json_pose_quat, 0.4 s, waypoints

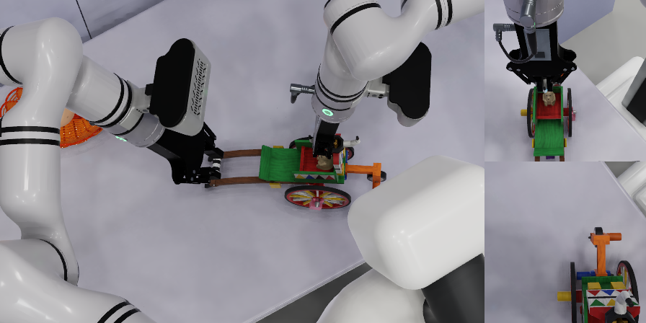R 283 -73 188, 2 2 -100, -78 63 0, 8. L 309 84 268, -31 -41 -86, -78 63 -2, 23. Camera 14 224 1205, 28 -17 -94, -53 -85 0
{"right": {"position": [0.283, -0.073, 0.188], "rotation": [0.014, -0.432, 0.902, 0.006], "gripper": 0.008}, "left": {"position": [0.309, 0.084, 0.268], "rotation": [0.235, 0.416, -0.870, 0.121], "gripper": 0.023}}

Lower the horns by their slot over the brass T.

{"right": {"position": [0.277, -0.070, 0.188], "rotation": [-0.004, -0.546, 0.837, 0.038], "gripper": 0.000}, "left": {"rotation": [0.234, 0.416, -0.870, 0.120]}}
